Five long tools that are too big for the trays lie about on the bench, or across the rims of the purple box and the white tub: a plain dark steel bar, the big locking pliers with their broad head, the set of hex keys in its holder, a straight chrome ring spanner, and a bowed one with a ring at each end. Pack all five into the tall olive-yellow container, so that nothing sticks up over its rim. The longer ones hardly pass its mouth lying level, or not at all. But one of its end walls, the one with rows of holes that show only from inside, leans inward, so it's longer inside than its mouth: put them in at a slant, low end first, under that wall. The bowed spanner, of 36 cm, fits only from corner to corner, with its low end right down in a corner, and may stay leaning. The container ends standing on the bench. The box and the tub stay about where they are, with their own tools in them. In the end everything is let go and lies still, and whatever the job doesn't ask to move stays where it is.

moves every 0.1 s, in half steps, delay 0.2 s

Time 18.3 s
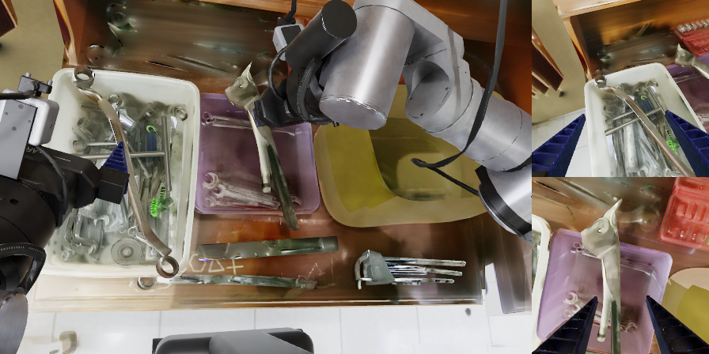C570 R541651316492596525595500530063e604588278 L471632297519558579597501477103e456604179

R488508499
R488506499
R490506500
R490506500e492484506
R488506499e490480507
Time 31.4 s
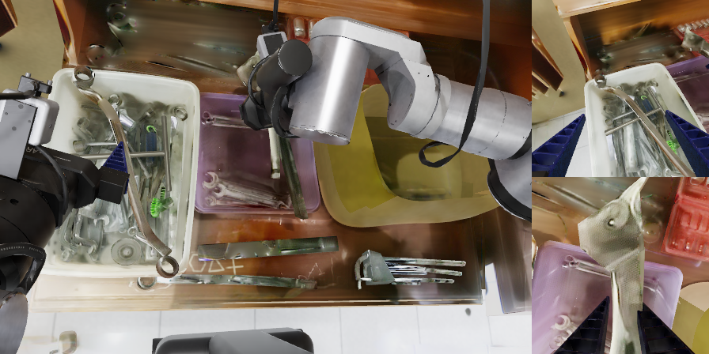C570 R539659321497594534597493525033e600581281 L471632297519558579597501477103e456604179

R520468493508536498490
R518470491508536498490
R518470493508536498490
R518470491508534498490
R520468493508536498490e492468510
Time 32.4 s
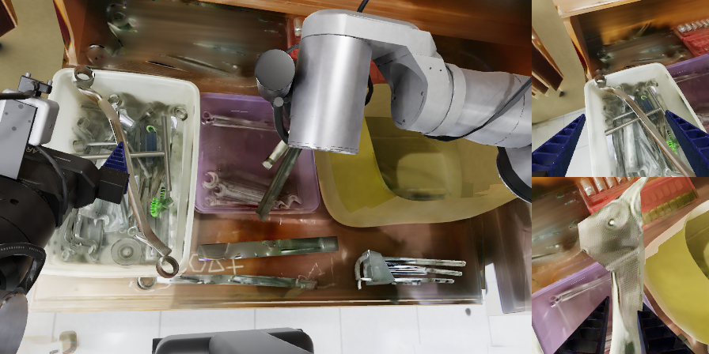C570 R552644317526588539590492457033e598573283 L471632297519558579597501477103e456604179

R548470496508538498490e515458511
R560468503508534496490
R566470499506534498490
R544480500504522498490
R546484502504516498490e528466505
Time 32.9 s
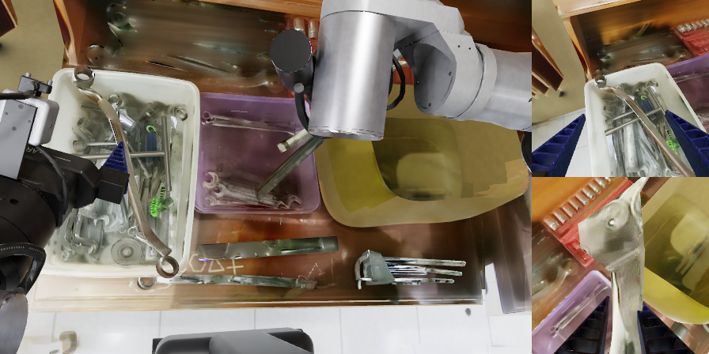C570 R564636316539586533570495429033e601567285 L471632297519558579597501477103e456604179

R560486501504518498490e542464504
R576480508506522496490
R544490502502512498490
R548492502502510498490
R560490503502514500490e544464496
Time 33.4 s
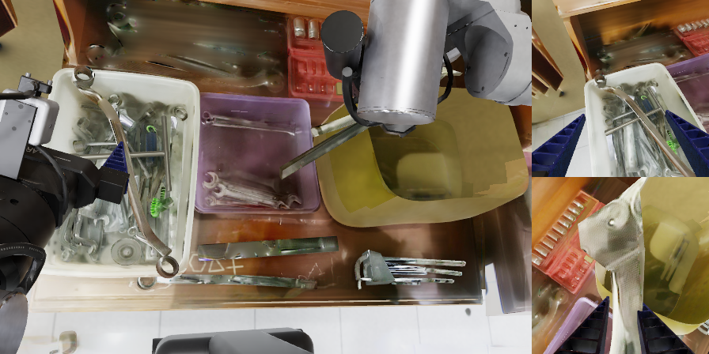C570 R578631317546584529557498418033e611560285 L471632297519558579597501477103e456604179

R576486506502518498490e552454493
R550486506502510498490
R550490502502510498490
R560488503502514500490
R576486504502518498490e547462484
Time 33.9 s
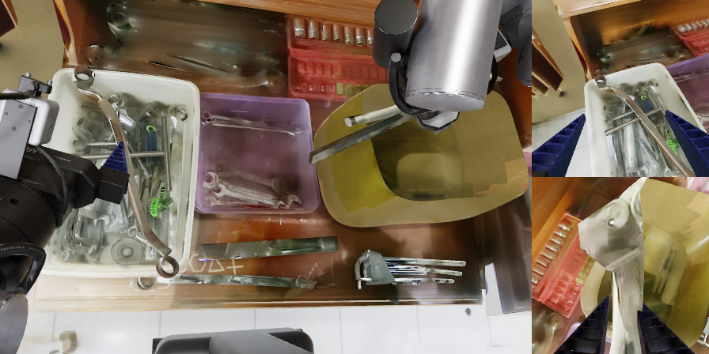C570 R592628318549583526547499412033e620554284 L471632297519558579597501477103e456604179

R550492500502512498490e525458489
R550488506504510498490
R562488505502514500490
R574486506502518498490
R550494500502512498490e521472485
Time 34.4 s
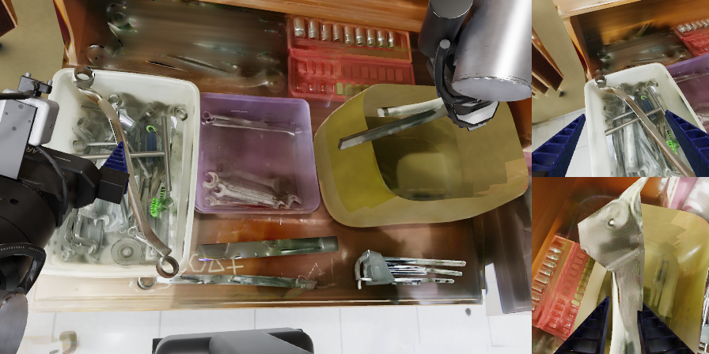C570 R606625319552583522537502407033e629547281 L471632297519558579597501477103e456604179

R542494500500510498490e515468487
R540490504502508498490
R540492504502508498490
R532496504502506498490
R526496501500506500490e506480492
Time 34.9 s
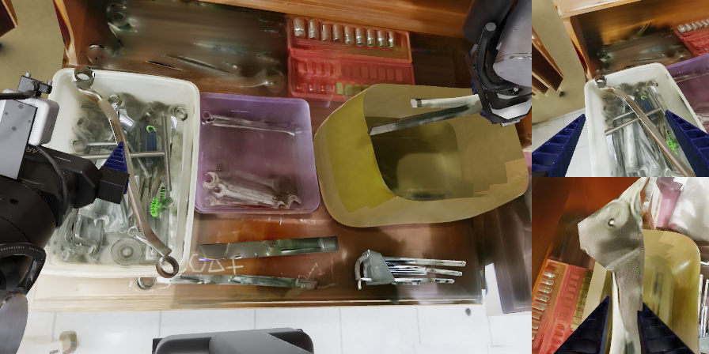C570 R618622320555582518527503404033e635542277 L471632297519558579597501477103e456604179

R522498501e502478492
R520494503502504498490
R516498501
R514498501500504498490
R514498503
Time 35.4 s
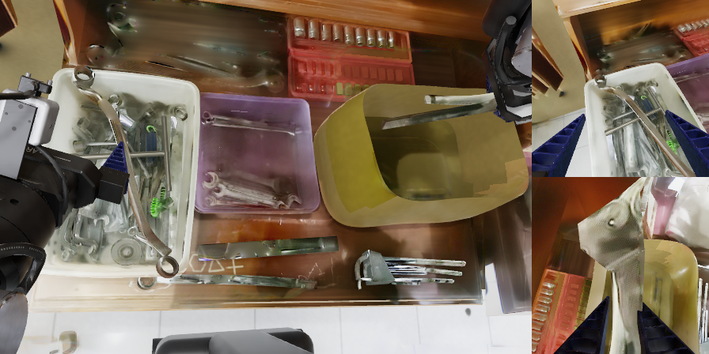C570 R624621320555582516523504403033e638539275 L471632297519558579597501477103e456604179

R516498503e500488496
R514498501500504500490e500486496
R508498500
R504500502
hold
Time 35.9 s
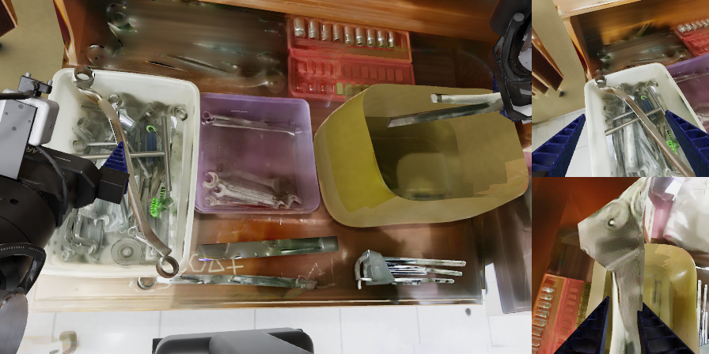C570 R626621320556582515521504402033e638537275 L471632297519558579597501477103e456604179

hold
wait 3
R504530500504498500490
R506560502508496500490
R508566496506496500490
R498564496
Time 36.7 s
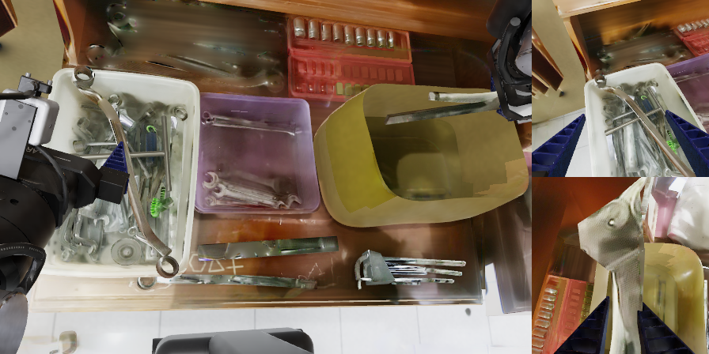C570 R626624321555581518521507402033e638538275 L471632297519558579597501477103e456604179

R490568498
R488564497e491556516
R490562500500502498490e489562513
R484568497
R484562497
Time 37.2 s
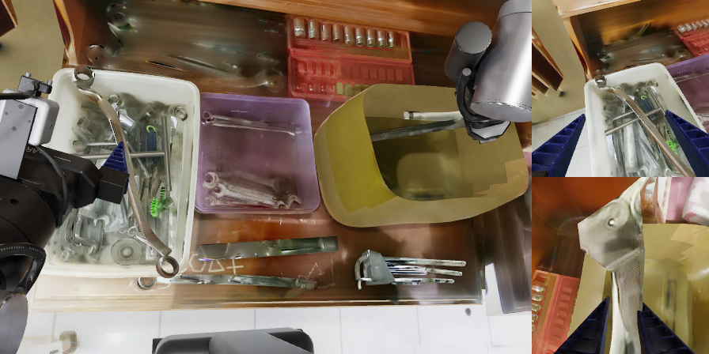C570 R625640321555581520523509403033e637548278 L471632297519558579597501477103e456604179

R488562497
R488568499500500502490
R490558498e494550500
R496546500498500508490e510540493
R494544498497502516490
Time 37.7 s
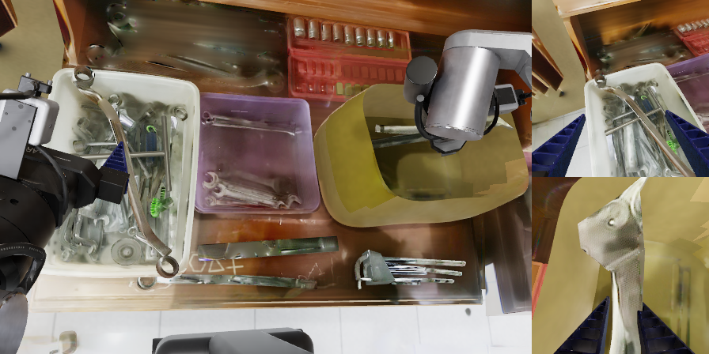C570 R621657321555581520522509403033e632559281 L471632297519558579597501477103e456604179

R498542500497502518490
R500540500497500518490
R500538500497502518490
R498538498497502518490
R498534498497502518490
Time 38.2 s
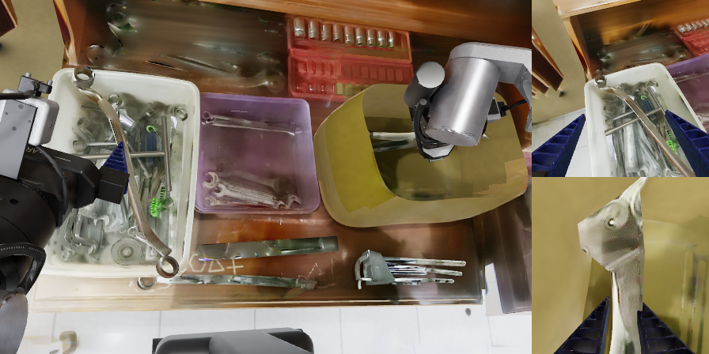C570 R619668321543588518522509403033e636566278 L471632297519558579597501477103e456604179

R498532498497502516490
R498528500499502514490
R498524498499500512490
R500512498498500506514
R502504500498502502513
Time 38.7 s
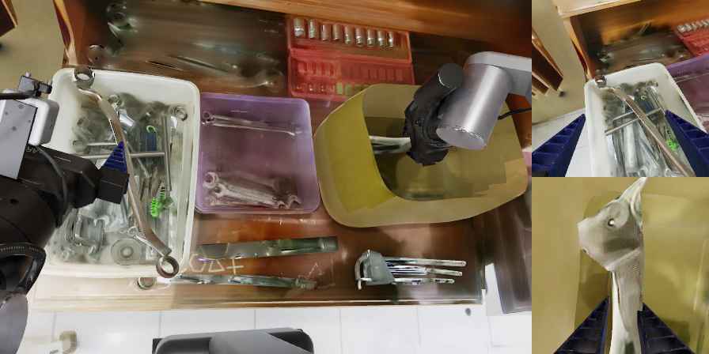C570 R618676321530594516520511403033e640569276 L471632297519558579597501477103e456604179

R500500502500502500511
hold
hold
hold
hold
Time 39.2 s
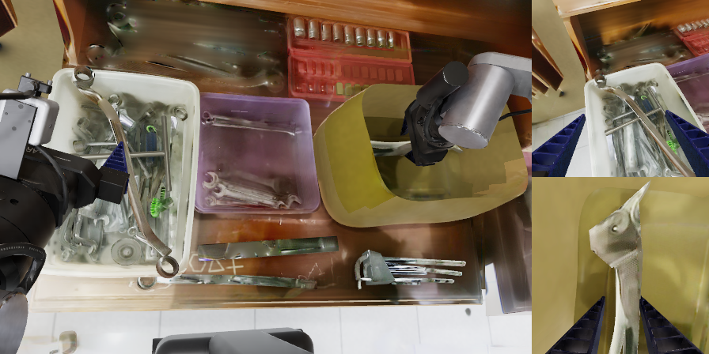C570 R618677321529594516519510402044e641569275 L471632297519558579597501477103e456604179

R500458498
R500414498
R498388506e535452484
R496390502e531458484
R496394500
R496392504
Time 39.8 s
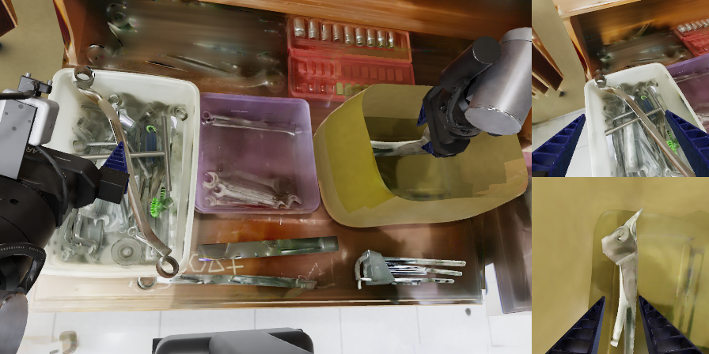C570 R619660321529594515519510402044e645561273 L471632297519558579597501477103e456604179

R498392504
R498392504
R498434504
R498478504e506500496
Re504510498
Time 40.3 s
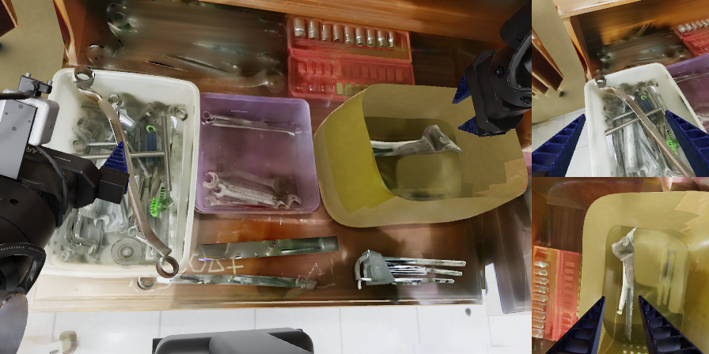C570 R618635321529594515519510402044e649550270 L471632297519558579597501477103e456604179

hold
hold
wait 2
R486498497e496500504
R451492488500500504500e481496513
R409482473e463490526
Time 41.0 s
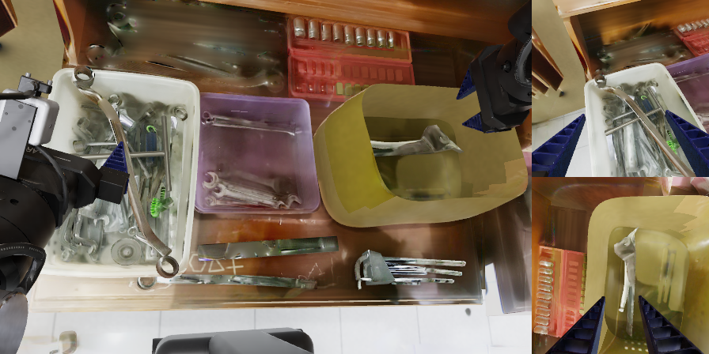C570 R618633321529594515519510402044e649550271 L471632297519558579597501477103e456604179

R384476458500498504500e446486535
R377472444e434482537
R389470436e430478533
R409472437500496496500e433478527
R436476449500496494500e443482519
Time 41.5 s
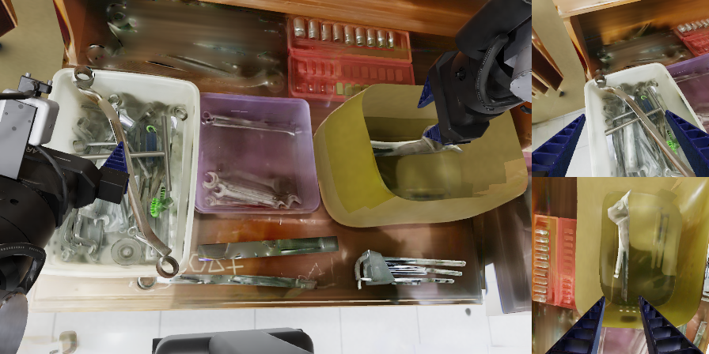C570 R593628311526595515518511402044e638547277 L471632297519558579597501477103e456604179

R464484468e463488510
R487492487e486494503
R498498496
hold
hold
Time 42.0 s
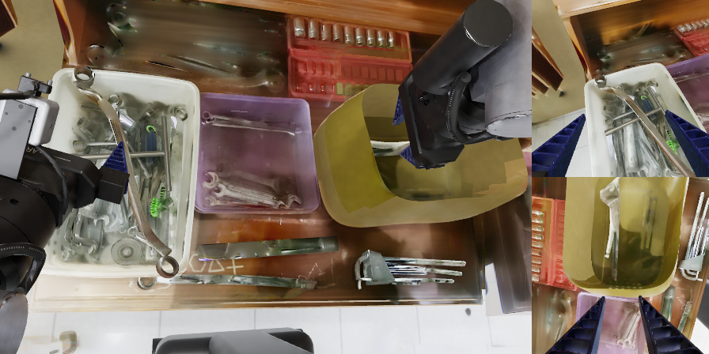C570 R581624302528595516520510403044e628544281 L471632297519558579597501477103e456604179

hold
R490512496500502500500e492508504
R463548482500506506500e477534513
R424596460495508514500e459570520
R392630427491510522500e443600519
R365642391485514527500e431622511
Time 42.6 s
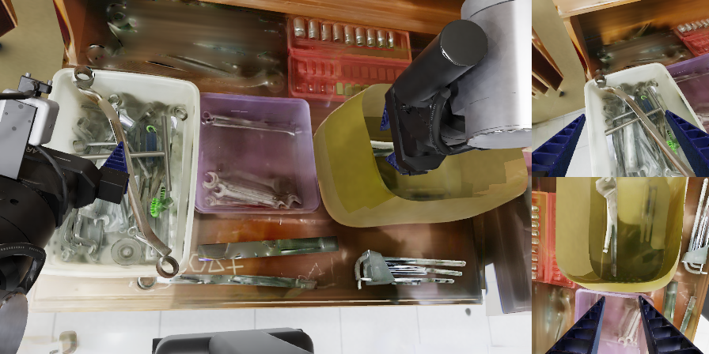C570 R575631299525596515517511402044e624549282 L471632297519558579597501477103e456604179

R349634358478514533500e426632496
R344610340476516535500e429628480
R360578339474516533500e435610469
R385546362477514527500e450586467
R430522412485510517500e469552476
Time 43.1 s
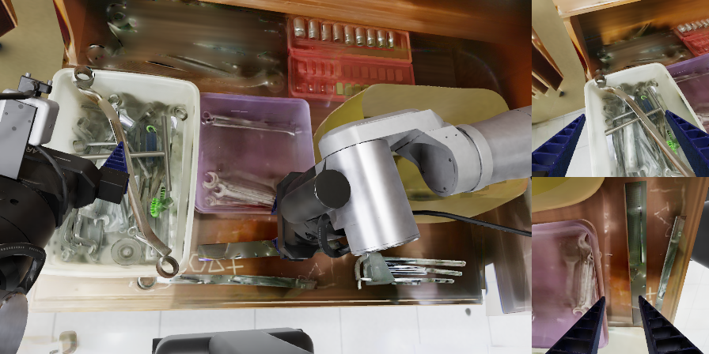C570 R539662268499600499502499400044e608577283 L471632297519558579597501477103e456604179

R472508467494504508500e489520489
R496504494
hold
hold
hold
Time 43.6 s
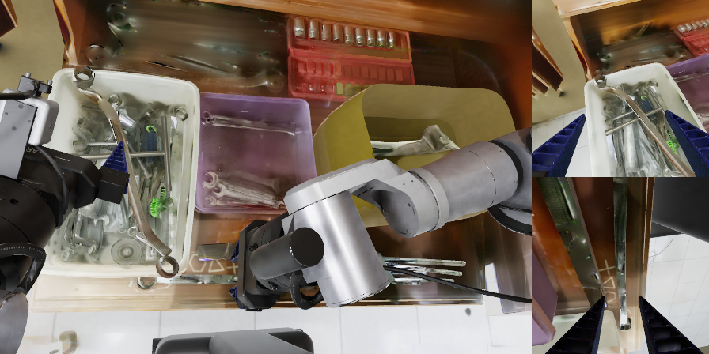C570 R527666253488599490497490401044e602588278 L471632297519558579597501477103e456604179

hold
R500520500506500500490
R500536498512500501490
R502528492506500498493
R502524492504498500500
R500524498508500500500
R502524494506500500500
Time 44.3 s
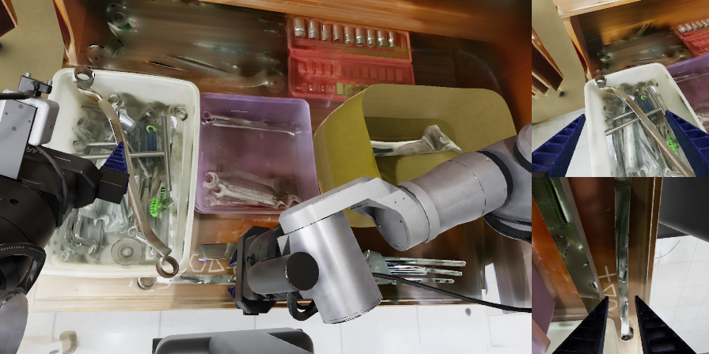C570 R527671253488599496497496400035e601590277 L471632297519558579597501477103e456604179

R500520494504498500500
R500514496
R500510498
R500510500
R500512500
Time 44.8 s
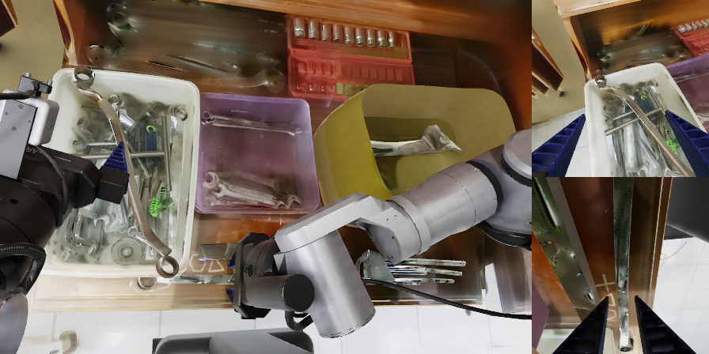C570 R527676252488599500498499400035e600592276 L471632297519558579597501477103e456604179

R498510500
R498508500
R500508500
R500506500502500500465
R500502500502500500465
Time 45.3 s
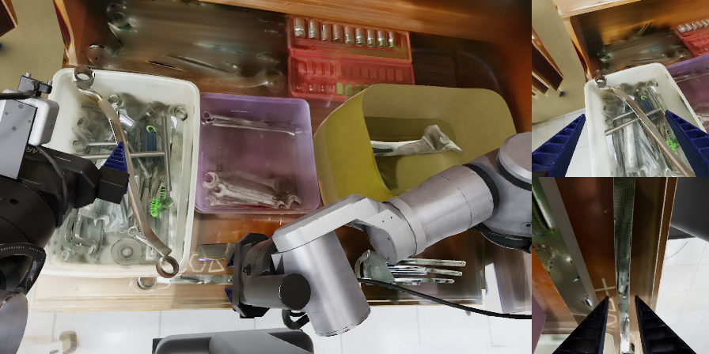C570 R527678252488599500497499400035e600593275 L471632297519558579597501477103e456604179

R500500498500500500479
R500500498500500500484
R500500498500500500484
R500500498500500500484
hold
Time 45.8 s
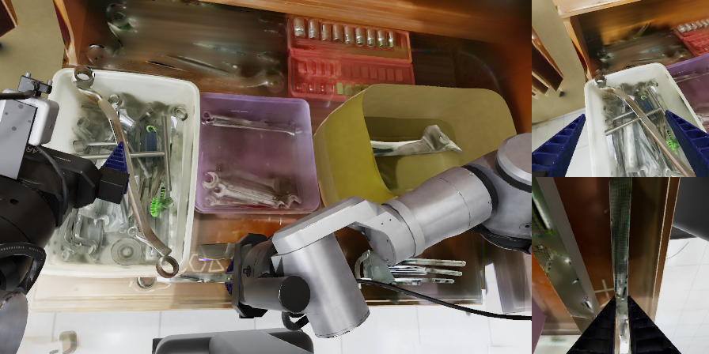C570 R527679252488599501497500400016e600593275 L471632297519558579597501477103e456604179

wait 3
R500496498500498500490
R500490498500496500490
R510480499500492500490
R518472503500492500490
R542472506500494500490
R558474507498494502490
R542484506
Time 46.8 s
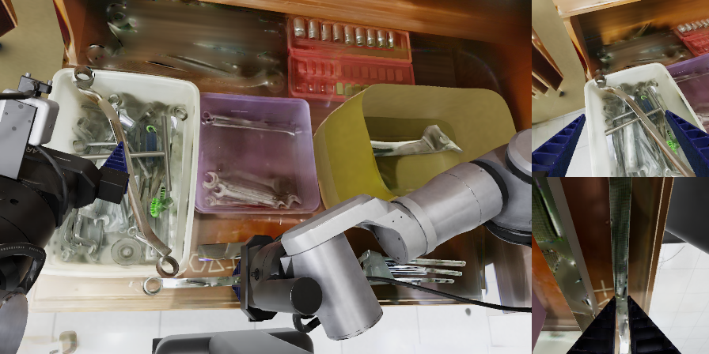C570 R530676251488599499502500400016e603591276 L471632297519558579597501477103e456604179

R536484504498496500490
R540482504
R542484510500498500490
R522490505
R518490505500498502490
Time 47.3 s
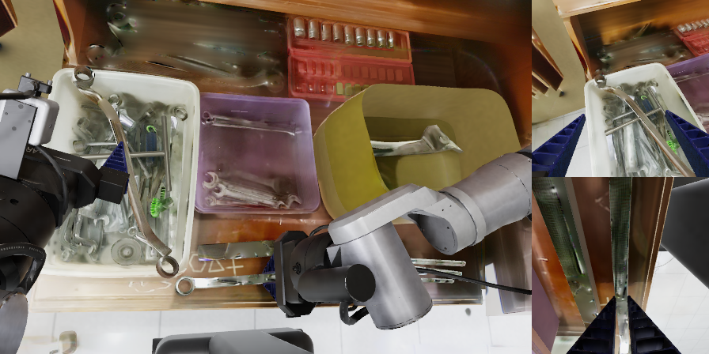C570 R543672252489599497506498400016e614587278 L471632297519558579597501477103e456604179

R520490503
R522492505498498500490
R516492503
R512492507
R508492504
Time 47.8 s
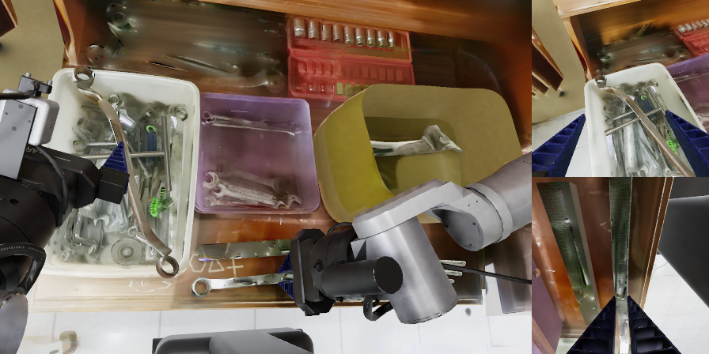C570 R548670252489599496508497400016e620584279 L471632297519558579597501477103e456604179

R508494504
R508494504500498502490
R510494504
R508496504
R502496502
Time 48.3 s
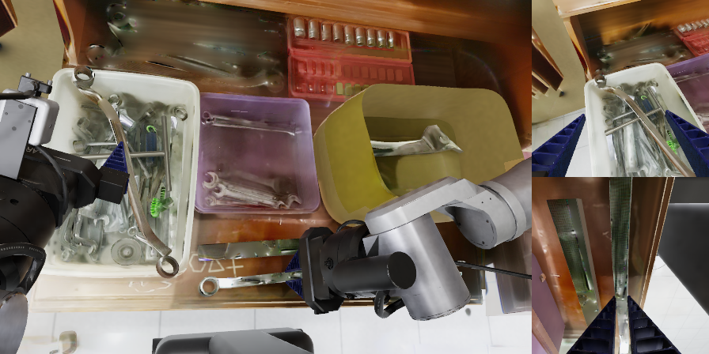C570 R551669253488599496508497400016e624583278 L471632297519558579597501477103e456604179

hold
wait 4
R529466519500500496490
R556434535498500492490
R566420549502498492490
R564418545500498492490
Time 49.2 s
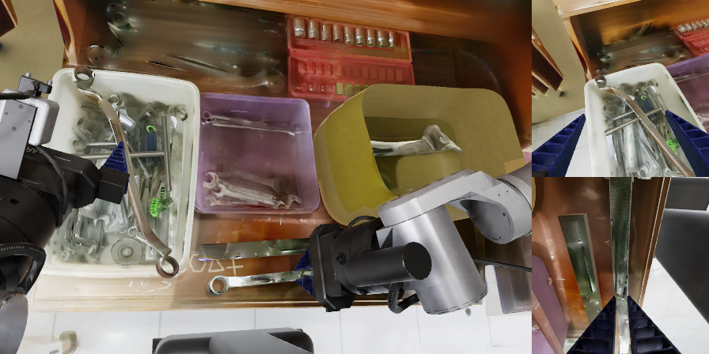C570 R556664255491599494508495400016e628578278 L471632297519558579597501477103e456604179

R566418545500500490490
R566418549502500492490
R570424552502500492490
R571428556502500490490
R559444555502500492490
